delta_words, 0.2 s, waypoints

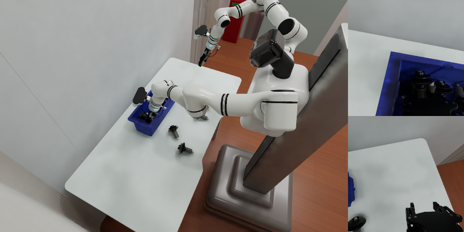R 183 809 1075, -18 97 19, 63 -4 77, 52. L -146 889 682, -31 93 21, 29 -12 95, 26. Camera 971, 0 79 62, 100 0 0

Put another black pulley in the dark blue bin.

R right 0 tipaway 0 close 1 L right 1 down 5 ccw 1 open 12
